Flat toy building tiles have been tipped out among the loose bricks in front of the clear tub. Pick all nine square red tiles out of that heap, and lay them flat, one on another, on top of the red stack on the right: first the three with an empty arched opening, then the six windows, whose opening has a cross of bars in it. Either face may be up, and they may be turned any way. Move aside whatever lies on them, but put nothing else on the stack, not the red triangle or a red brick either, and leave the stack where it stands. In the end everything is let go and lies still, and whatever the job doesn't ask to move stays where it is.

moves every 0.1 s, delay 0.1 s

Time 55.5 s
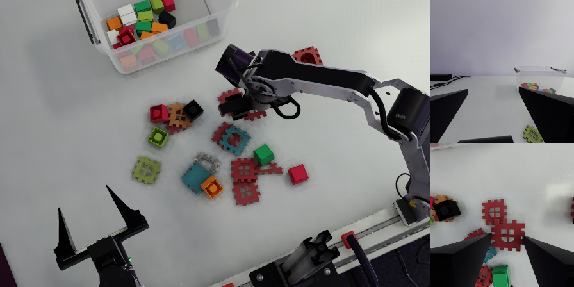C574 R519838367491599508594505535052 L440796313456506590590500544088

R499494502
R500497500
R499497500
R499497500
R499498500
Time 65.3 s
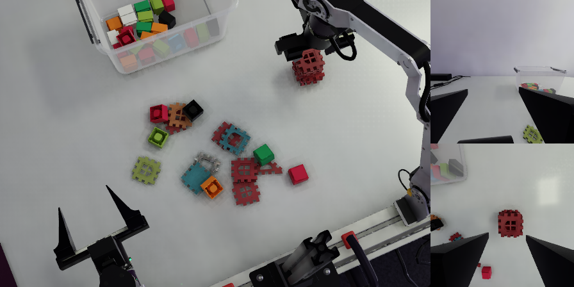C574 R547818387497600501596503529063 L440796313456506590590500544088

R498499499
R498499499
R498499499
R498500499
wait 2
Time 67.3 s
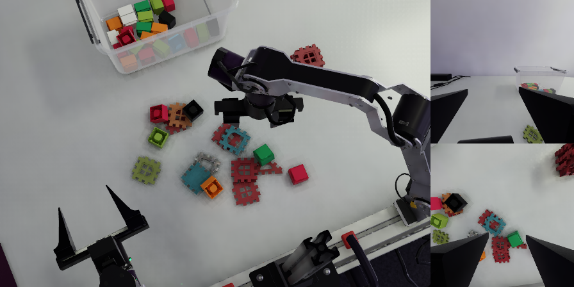C574 R518829351499600491600502503063 L440796313456506590590500544088

R489516453497502496500
R493513465498501497500
R497509478
R500505490
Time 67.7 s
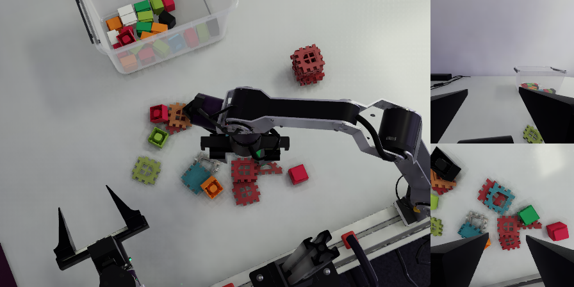C574 R514834336502599487600498499063 L440796313456506590590500544088

R501503497
R501503500
R501502500
R501502500
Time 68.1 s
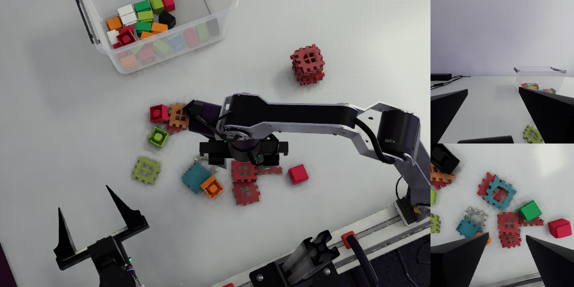C574 R513834334502599487600497499063 L440796313456506590590500544088

R501502500
hold
hold
hold
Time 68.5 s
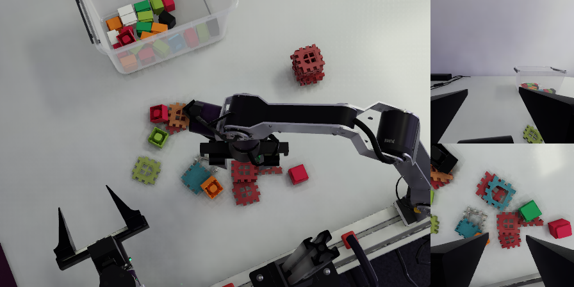C574 R514835334503599487600497499063 L440796313456506590590500544088

hold
R501512499499501499500
R502523497
R504529496
R505528495
R503517496
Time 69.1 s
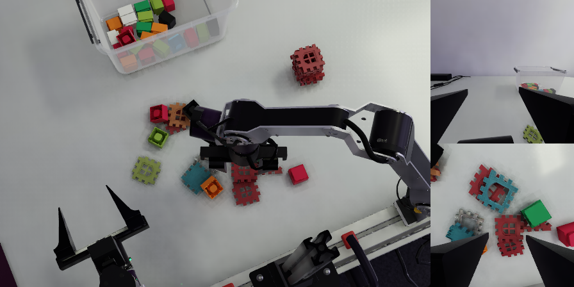C574 R514843333503599487600497498063 L440796313456506590590500544088

R502507498
R500501499499500500471
R499500499499500500471
R499499500500500500483
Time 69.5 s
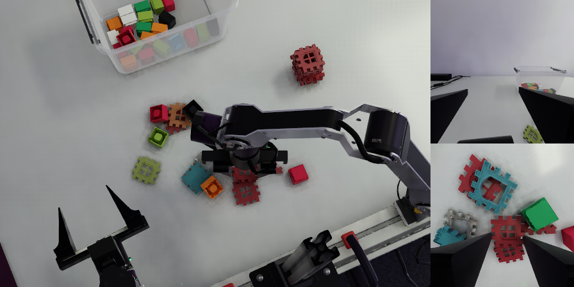C574 R515845333504599486600496498052 L440796313456506590590500544088

R499498500500500500483
R500488500500500500483
R500477500
R501466507
R502459515
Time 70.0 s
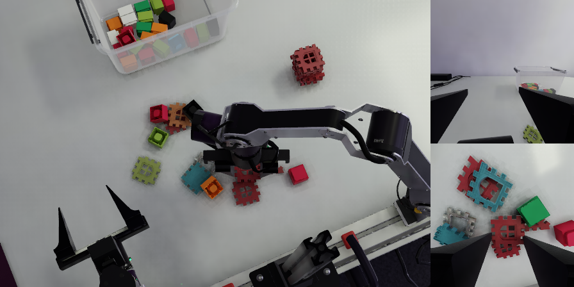C574 R516842332507599485600493499052 L440796313456506590590500544088

R501471513
R499485508501502502490
R499494503
R500497501
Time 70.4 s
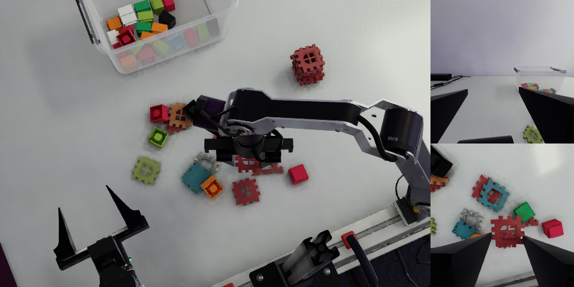C574 R516833335505599486600495499052 L440796313456506590590500544088

R500497501
R500497501
R500498501
hold
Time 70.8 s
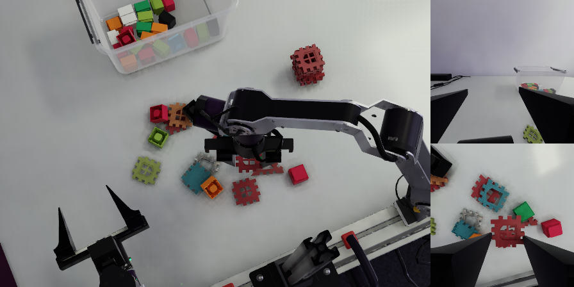C574 R516833335505599486600495498051 L440796313456506590590500544088

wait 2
R507491512501498501490
R513483522501497502490
R518479530503497502490
R519480532503496502490
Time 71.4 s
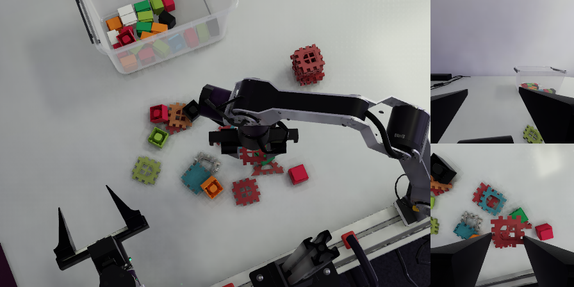C574 R519829340504599487600496503051 L440796313456506590590500544088

R519481531503496502490
R519484533503497502490
R520487533503497502490
R521489534503497502490
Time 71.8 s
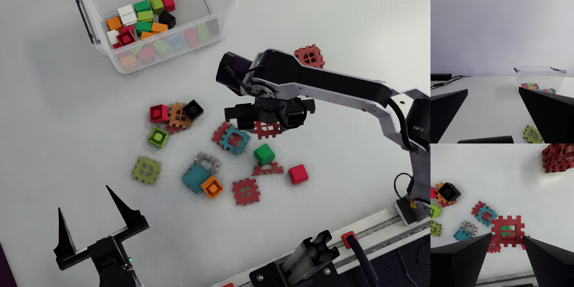C574 R527822353502600491599499511051 L440796313456506590590500544088

R514493521
R515495521502499501490
R518497526502495501490
R522497534503496501490
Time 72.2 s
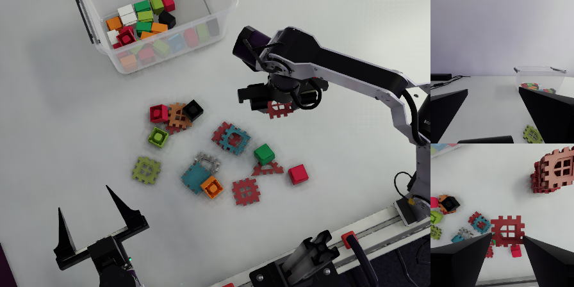C574 R531820361500600494599501516051 L440796313456506590590500544088

R523499535503497501490
R523500535503497501490
R522500535503497501490
R514501523
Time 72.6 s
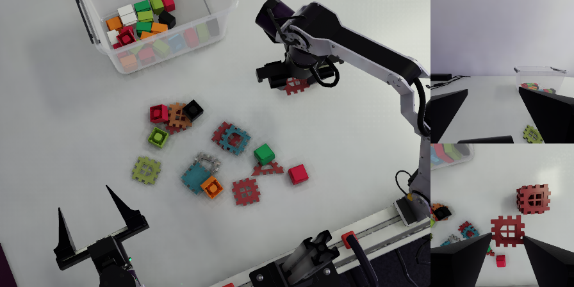C574 R540819374500600497597501524051 L440796313456506590590500544088

R514505523502500501490
R516508528
R518510528501500500490
R513515519
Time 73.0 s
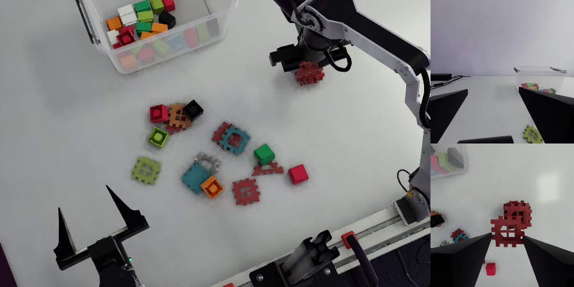C574 R546820383498600500596502526051 L440796313456506590590500544088

R507520511
R503516504
R503510500
R502505499499499499514
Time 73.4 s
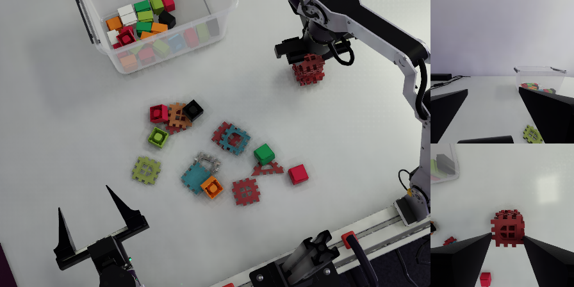C574 R548824387498600501597502525051 L440796313456506590590500544088

R501504500500500499512
R501497500500500499509
R501491500
R497480495
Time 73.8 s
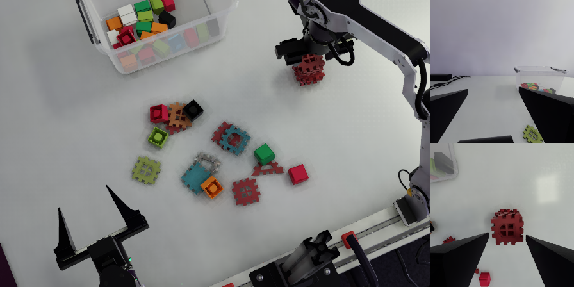C574 R548824387499600500597501526063 L440796313456506590590500544088

R493472492500499501500
R493479494
R495490498
R498497499
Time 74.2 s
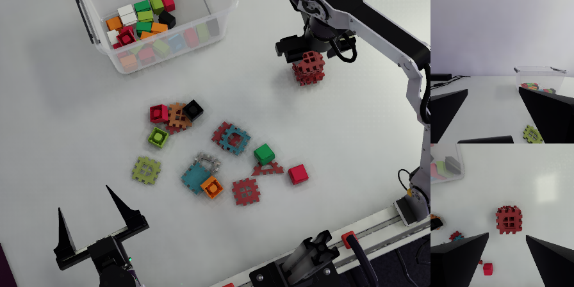C574 R548817385499600500597501526063 L440796313456506590590500544088

R499499498
R499500499
R498500499
hold
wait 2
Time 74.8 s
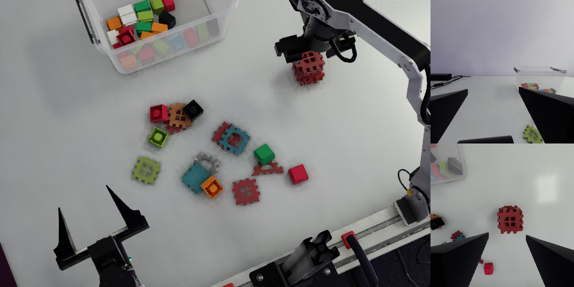C574 R547816385499600500597501526063 L440796313456506590590500544088

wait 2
R497501497
R486504488
R473509475
R461514461500497499500
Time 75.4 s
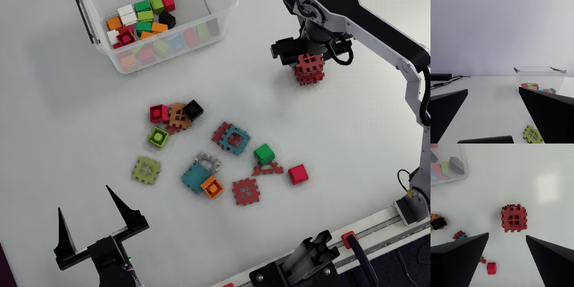C574 R542817382498600501597502524063 L440796313456506590590500544088

R455519447500496499500
R453522435500495499500
R457523426499494498500
R463523421500494498500
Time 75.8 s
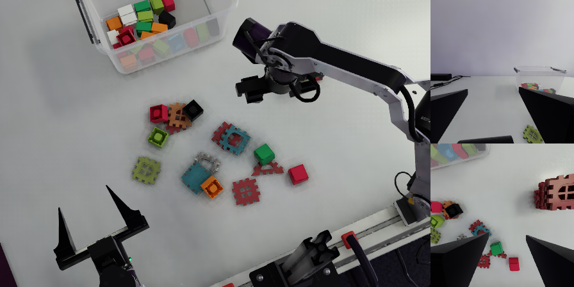C574 R527822363497600500597502524063 L440796313456506590590500544088

R472522420500495498500
R481521424500494498500
R489518434500494499500
R495515448501496499500
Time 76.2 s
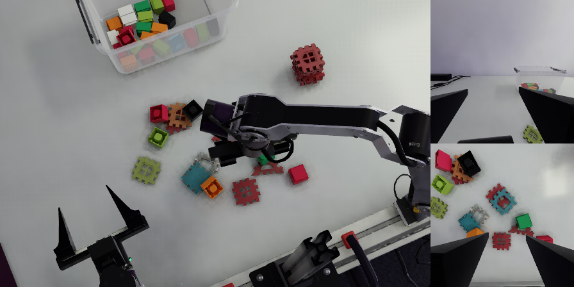C574 R516829335498600499597502526063 L440796313456506590590500544088

R499510467501497499500
R501506486
R501503497
R501502501
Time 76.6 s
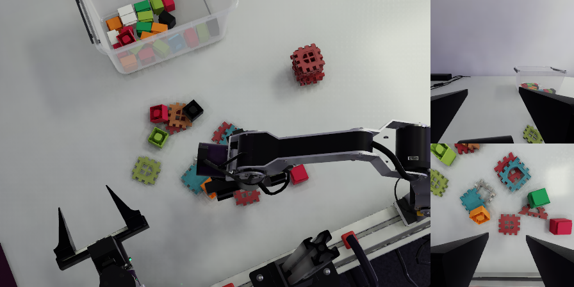C574 R515832323499600499596501530063 L440796313456506590590500544088

R501502502
R501502502
R501502502
R500502501
R500501501
hold
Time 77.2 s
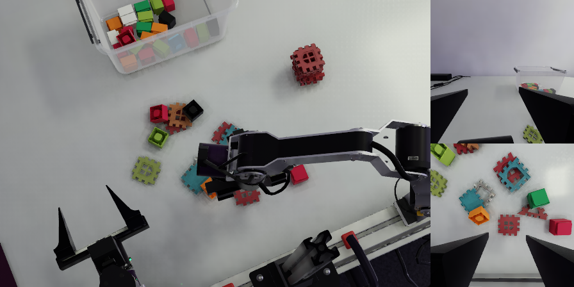C574 R515833324499600500596501529063 L440796313456506590590500544088

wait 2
R501508499
R501516499
R503527498500501498500
R504534498
R504530499
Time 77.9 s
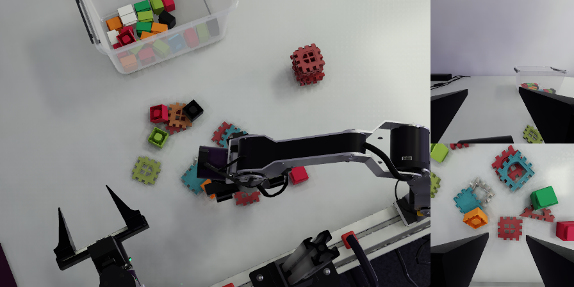C574 R514839324498600500596502528063 L440796313456506590590500544088

R504524499
R502512499
R502505499
R500501499499500500471
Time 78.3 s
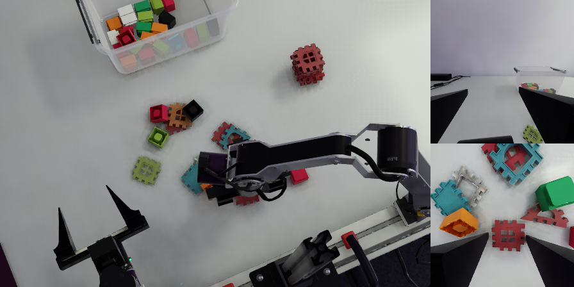C574 R515847324500600500596500528063 L440796313456506590590500544088

R500500500499500500471
R500500500500500500483
R500499499500499500483
R500488499500499500483
R500476500
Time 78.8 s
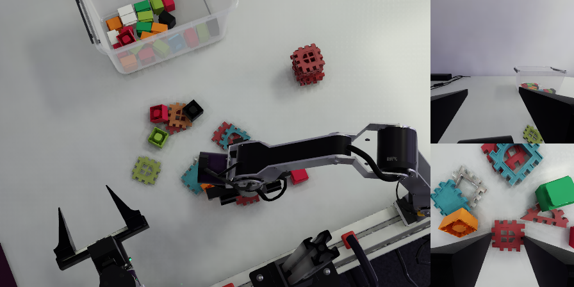C574 R516846324501600500596499528052 L440796313456506590590500544088

R502465507
R499458514500501503490
R499471512500502503490
R497485507
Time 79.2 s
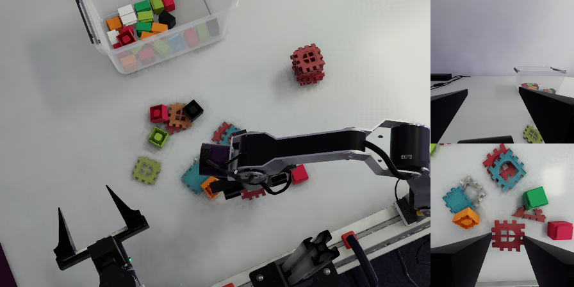C574 R517837326502600500596498529052 L440796313456506590590500544088

R498494502
R499497501
R499497501
R499497501
R500498500
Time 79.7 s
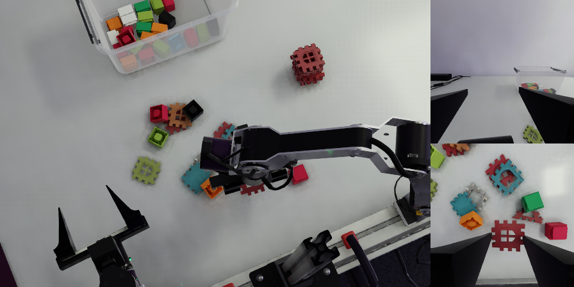C574 R517835327501600500596499528052 L440796313456506590590500544088

hold
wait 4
R505491511
R510483522
R515474536
